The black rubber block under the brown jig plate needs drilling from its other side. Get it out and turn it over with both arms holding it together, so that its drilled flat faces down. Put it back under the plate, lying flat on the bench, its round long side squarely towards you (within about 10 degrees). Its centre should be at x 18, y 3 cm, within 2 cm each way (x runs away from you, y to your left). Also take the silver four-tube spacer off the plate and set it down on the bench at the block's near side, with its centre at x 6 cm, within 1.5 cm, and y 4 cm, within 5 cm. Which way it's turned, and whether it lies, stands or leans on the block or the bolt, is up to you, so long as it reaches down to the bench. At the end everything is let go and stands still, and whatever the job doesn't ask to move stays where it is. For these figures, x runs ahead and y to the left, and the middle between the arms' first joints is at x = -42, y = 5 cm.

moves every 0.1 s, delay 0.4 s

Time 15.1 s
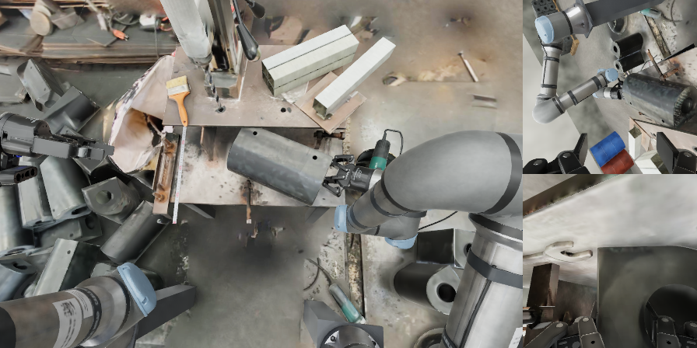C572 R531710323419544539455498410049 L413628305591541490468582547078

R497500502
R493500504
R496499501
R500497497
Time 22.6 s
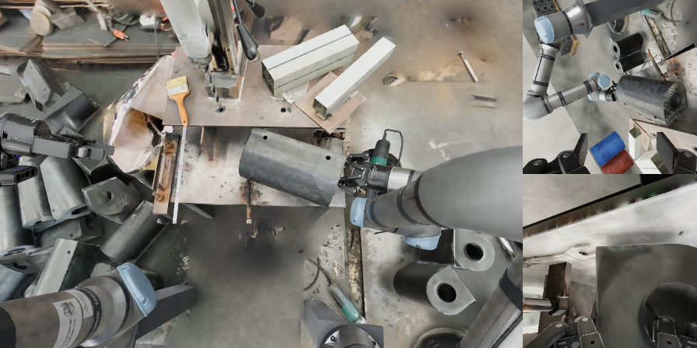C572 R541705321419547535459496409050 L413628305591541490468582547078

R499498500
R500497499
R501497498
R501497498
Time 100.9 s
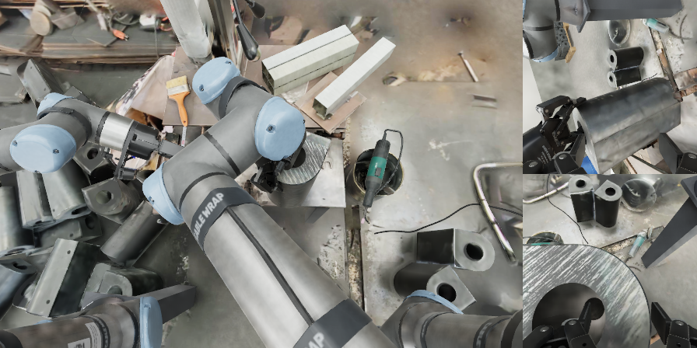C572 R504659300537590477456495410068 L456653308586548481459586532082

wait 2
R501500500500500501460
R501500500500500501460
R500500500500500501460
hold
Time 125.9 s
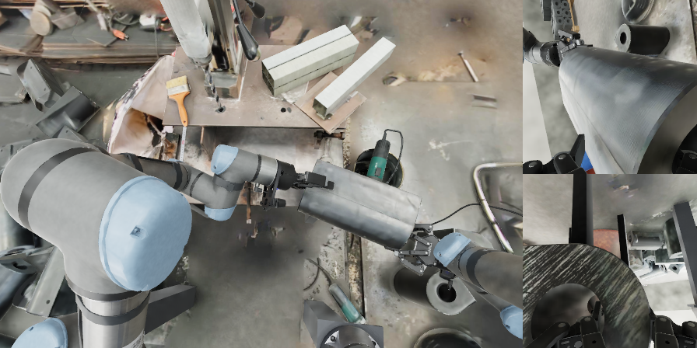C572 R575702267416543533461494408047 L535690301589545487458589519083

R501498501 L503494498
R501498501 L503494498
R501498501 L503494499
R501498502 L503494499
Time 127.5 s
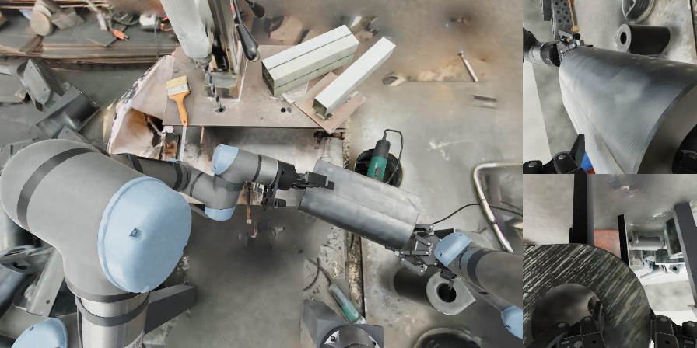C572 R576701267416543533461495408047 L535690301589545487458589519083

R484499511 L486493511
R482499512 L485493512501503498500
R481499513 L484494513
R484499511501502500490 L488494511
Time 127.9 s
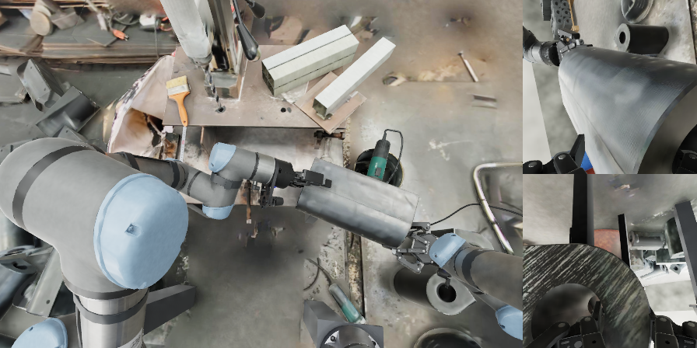C572 R574701269416543534460494408047 L533690303589545487458589519083

R484499511 L488494511
R483499511 L487494511
R484498511 L489494509
R483498512 L488494510501502499500
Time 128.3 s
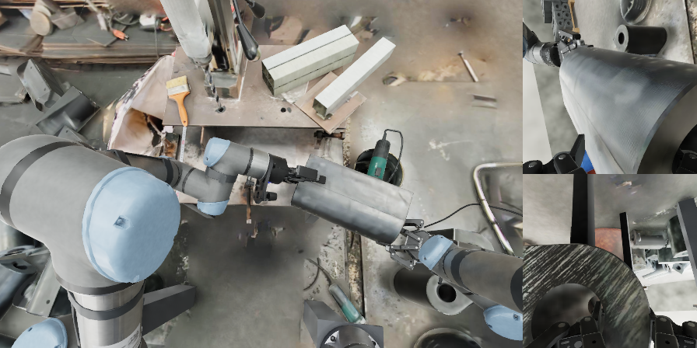C572 R570701271417543535459494409047 L530690305589544486459589519083

R482498512501501501490 L487494511
R483498511 L487494510
R482498511501502501490 L486494511
R482498512 L485494512500502499500
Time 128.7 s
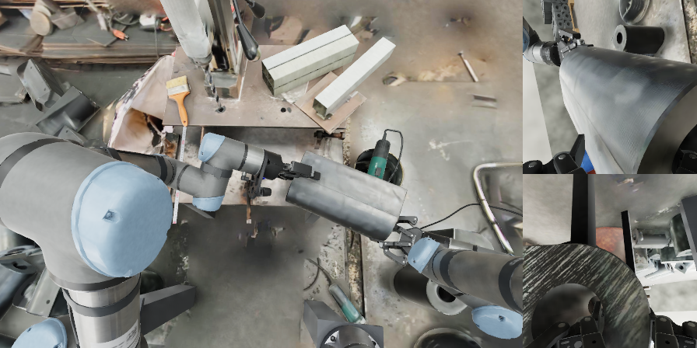C572 R566702273417543536458494409047 L526690308588544485459589520083

R483498511 L486494511
R483498512 L485494512500502499500
R482498512501502500490 L485494513
R484498512 L487494512501502498500
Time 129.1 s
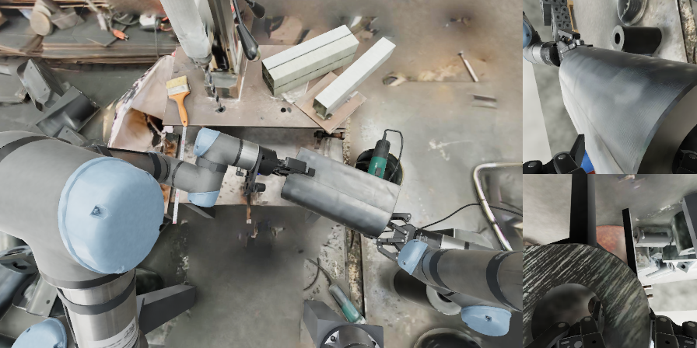C572 R562702276417543536457494410047 L522690311588545484459589520083

R483498512 L487494513
R482497513 L486494513
R484497511 L488494511501502499500
R483497511502501500490 L488494511
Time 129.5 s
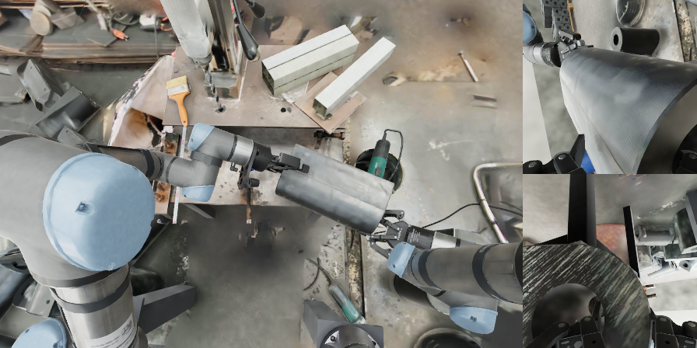C572 R558702278418543537456494410047 L519690314588545483459589520083

R482497512 L487494512
R486497509 L490494510
R485497509502501500490 L490494510
R485497509 L489494510501502499500
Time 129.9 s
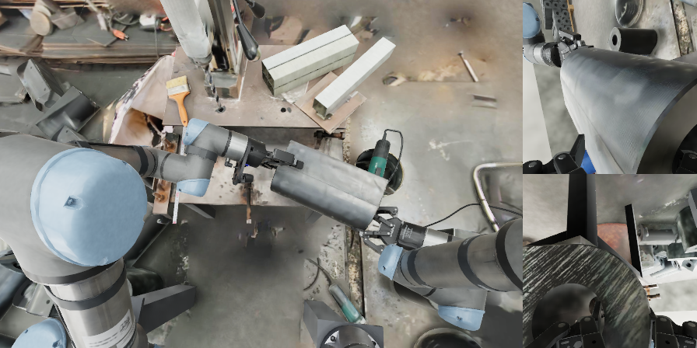C572 R554702281418544538455494411047 L515691317588544482459589521083

R489497507 L492494509
R489497507 L492494509
R489498507501501500490 L492494509
R489498507 L492495508
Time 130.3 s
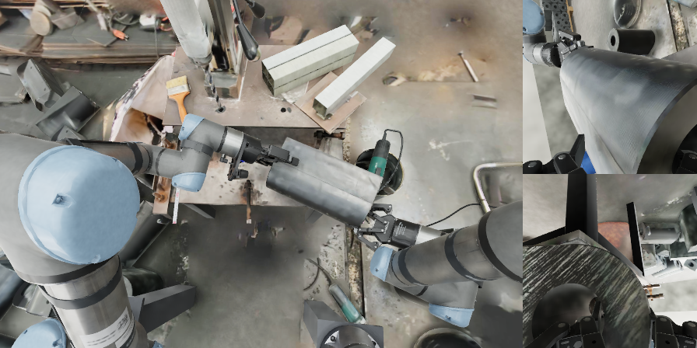C572 R550702283419544539454494411047 L512691319588545481459589521083

R490499507 L493495508
R492500506 L495497506
R493501505 L496498506
R495503504 L497499505
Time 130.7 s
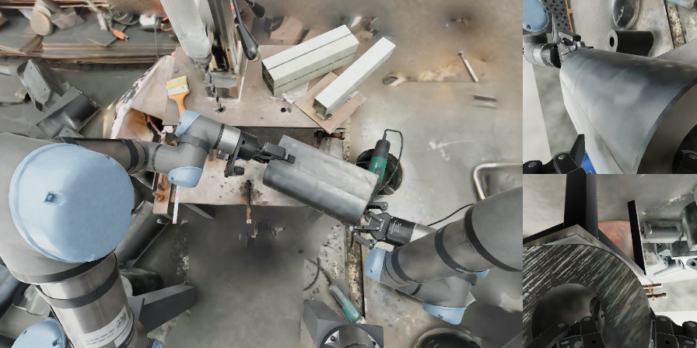C572 R548702284419543540454494412047 L510691321587545480460589522083

R496505503 L498501504
R498506502 L499503503
R499507501 L501504502
R500506500 L502503501
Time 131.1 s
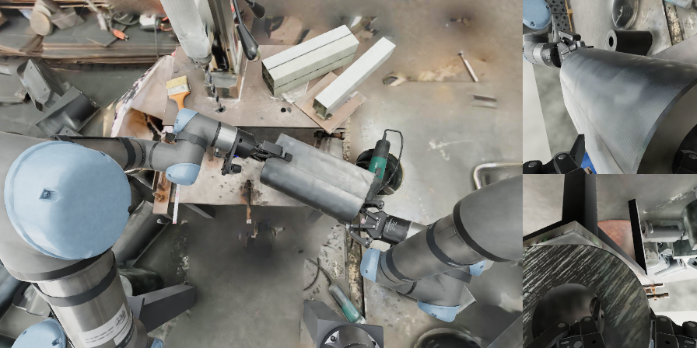C572 R546702286419543540453494412047 L508691322587545480460589522083

R500506500 L503503500
R500505500 L503503500
R500505500 L504503500
R500505500 L504502499
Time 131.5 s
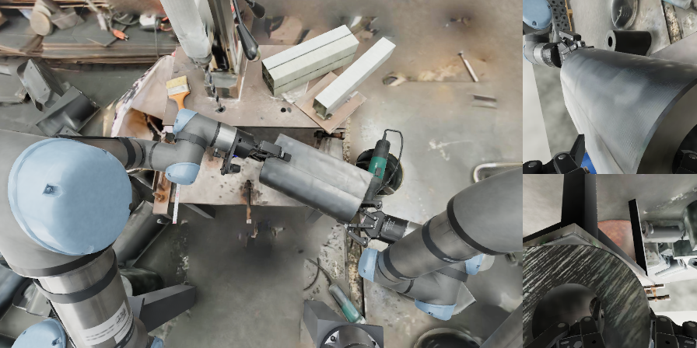C572 R545704286419543540453494412047 L507692323587545480460589522083

R500505500 L504502499
R501504500 L504501499
R501503500 L504501499
R501503500 L503501499
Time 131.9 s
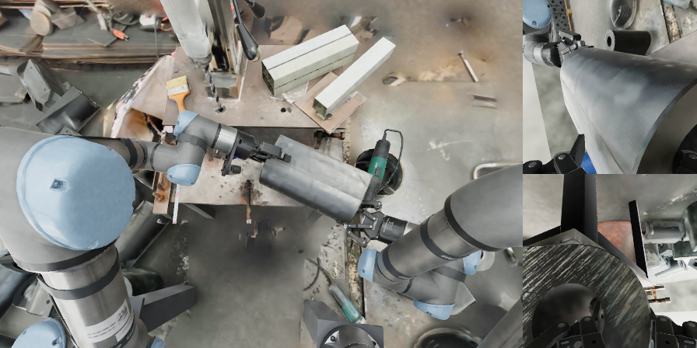C572 R545706286419543540453494412047 L507694323587545480460589522083

R501503500 L503501499
R501503500 L502502500
R501503500 L502503500
R501502499 L502502500
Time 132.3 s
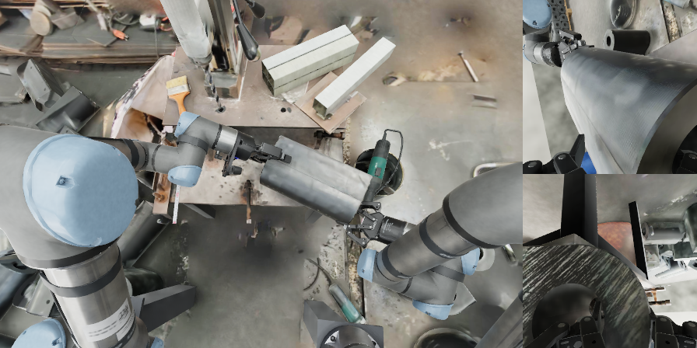C572 R545707286419544540453494412047 L507695323587545480460589522083

R500502499 L502503499
R501502499 L502503499
R501503500 L502504498
R501502500 L502504498
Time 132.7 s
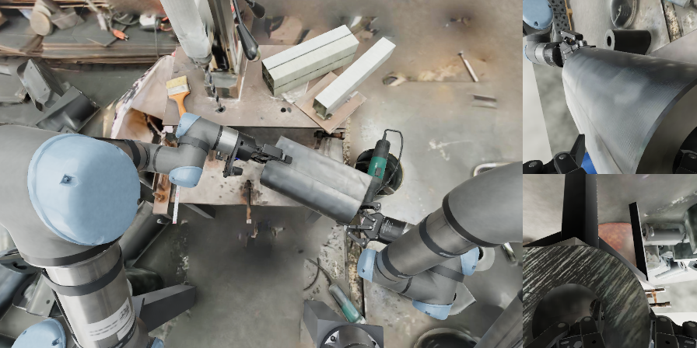C572 R545708286419544540453494412047 L508696322588544480460589523082

R500503501 L502504498
R500503501 L502504498
R500503501 L502504498
R500503501 L502503498
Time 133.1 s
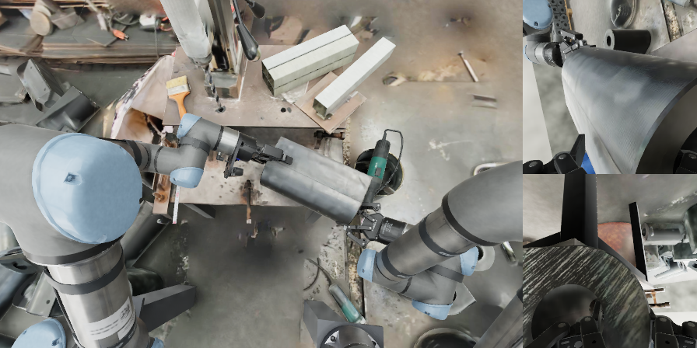C572 R545709286419543540453494412047 L508696322588544480461589523082

R500503501 L502503498
R500503501 L501503498
R500503501 L501503498
R500503501 L501503498
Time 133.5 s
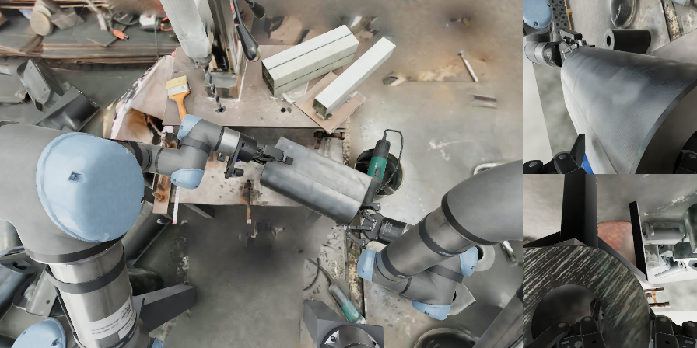C572 R545709286419543540453495412047 L509697322588544481461589523082

R500500500 L500500500
hold
R502498496 L500499501
R504496492 L500498501
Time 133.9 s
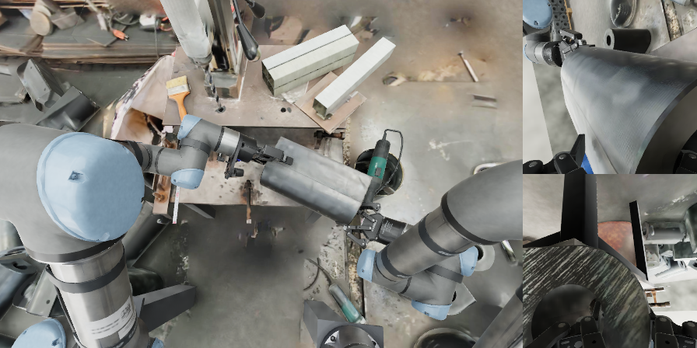C572 R545709286419542541453495412046 L509697322588544481461589523082

R504496491 L499498501
R501496496 L499498501
R501491496 L499498501
R504490492 L499498501
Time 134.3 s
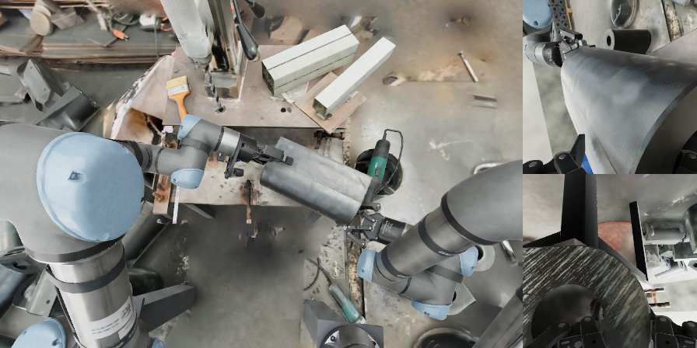C572 R545709286419543541453495412046 L509697322588544481461589523082

R507489488 L499498501
R506489489 L499499501
R506489490
R504490492
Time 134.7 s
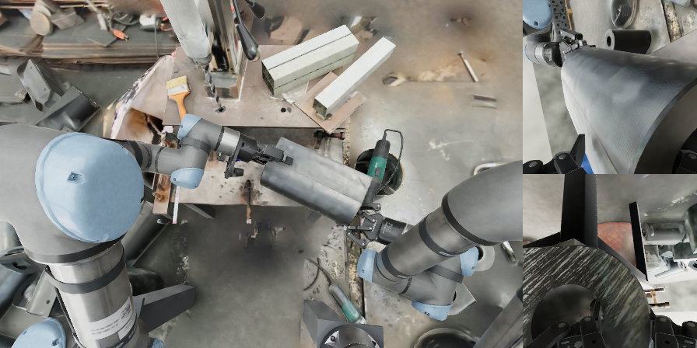C572 R545709285419543540453495412047 L509697322588544480461589523082

R504485492
R504480493
R504480493
R503483495
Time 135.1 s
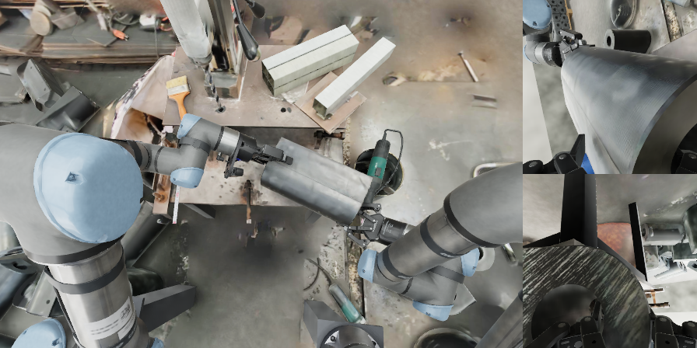C572 R546709285419543540453494412047 L509696322588544480461589523082

R503484496
R503484496
R502487497
R502489497
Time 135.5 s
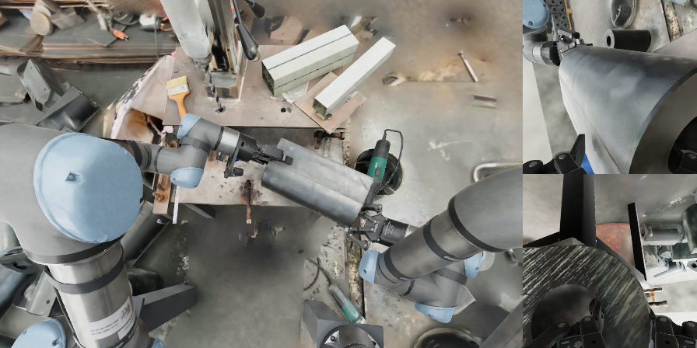C572 R546708284419544540453494412047 L508696322588544480461589523082

R502489497
R502490498
R502491498
R502491498
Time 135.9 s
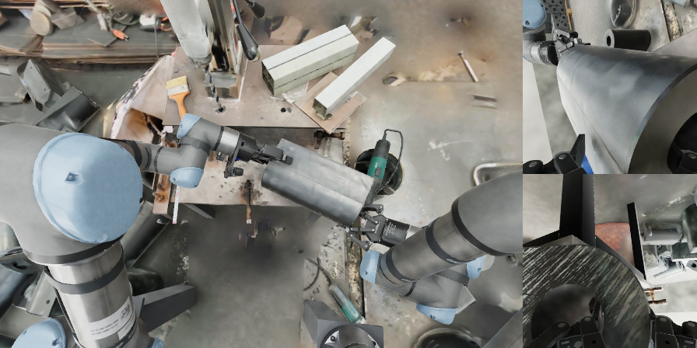C572 R546706284419544540453494412047 L508696322588544480461589523082

R501491498
R501491498
R501492499
R501493499
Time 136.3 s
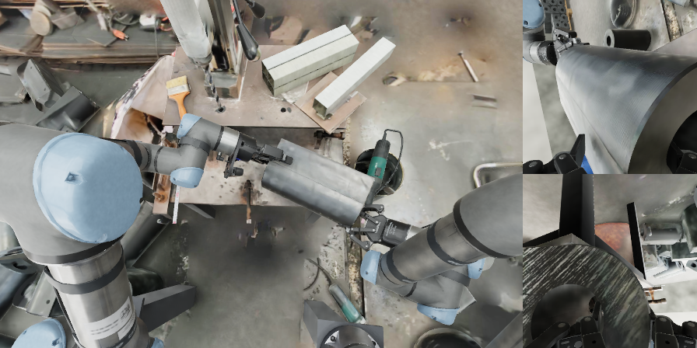C572 R546706283419544540453494412047 L508696322588544480461589523082

R501493499
R501493499
R501494500
R501496500
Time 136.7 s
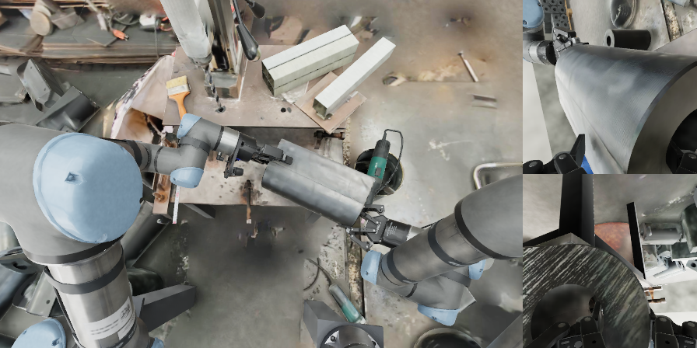C572 R546705283419544540453494412047 L508696322588544480461589523082

R500496500
R500496500
R501496500
R500497500
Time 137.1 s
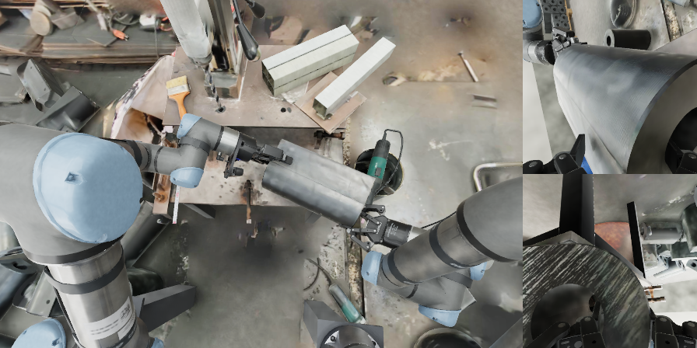C572 R547705283419544540453494412047 L508696322588544480461589523082

R500499501
R501500500
R501502500
R502503500
R502504500
R502504500
R502504500
R501503500
R501503500
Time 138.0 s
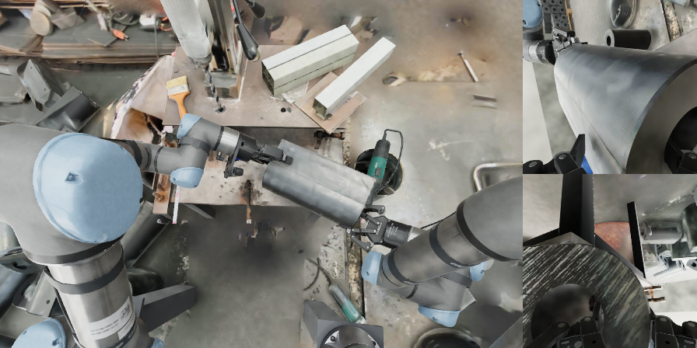C572 R547705283419544540453494412047 L508696322588544480461589523082

R501502500501500501519
R500501500501500501519
R500500501501500501519
R500500501501500501519
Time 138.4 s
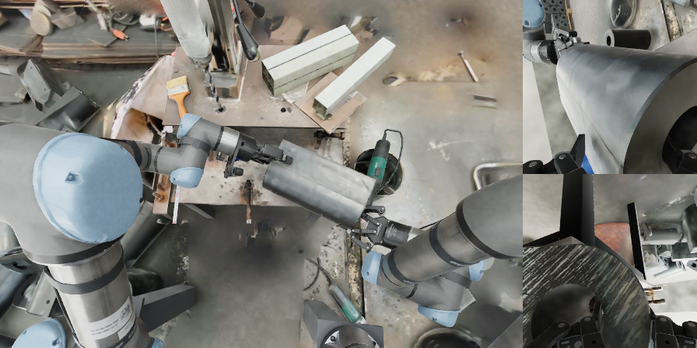C572 R547706283419544540453494412047 L508696322588544480461589523082

R500499501501500500517
hold
R500498501
R499498501
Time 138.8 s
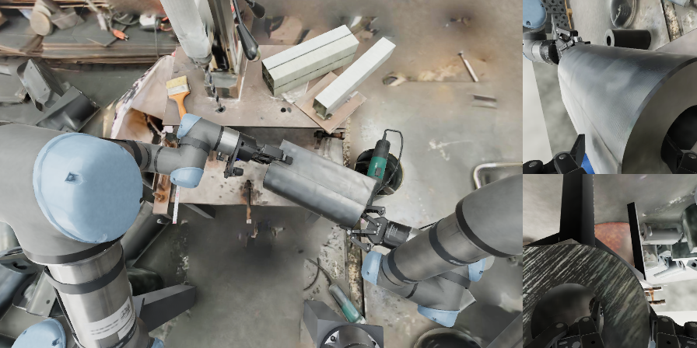C572 R547707282419543540453494412057 L508696322588544480461589523082

R499498501
hold
hold
hold
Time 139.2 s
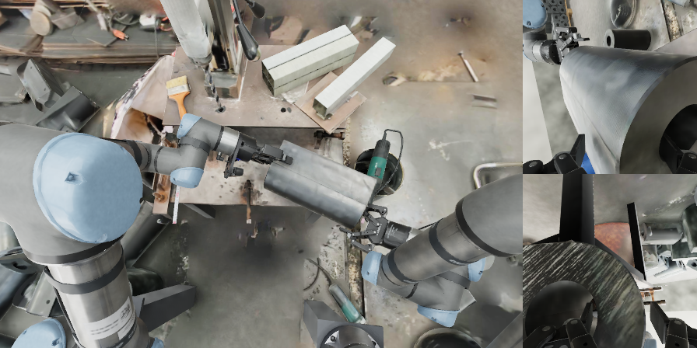C572 R548707282419543540453494412066 L508696322588544480461589523082

hold
hold
R499500500
hold
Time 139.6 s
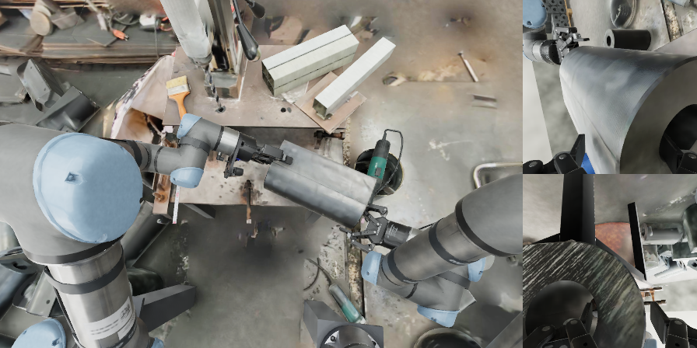C572 R548707283419543541453494412066 L508696322588544480461589523082

R500500500
hold
R501500500
R501501499
R501501499
R501502499
R501502499
R501503499
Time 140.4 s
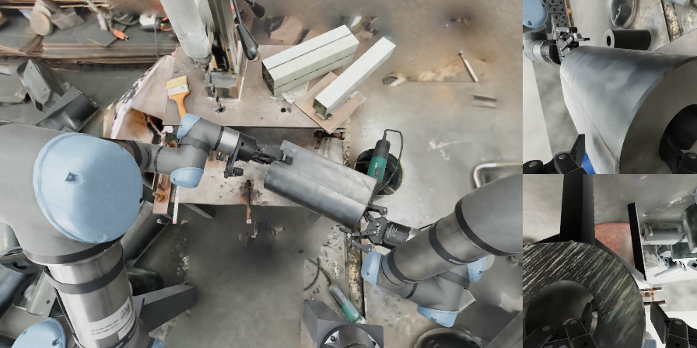C572 R548708282419543540453494412066 L508696322588544480461589523082

R501504500
R501504500
R501504500
R501503500
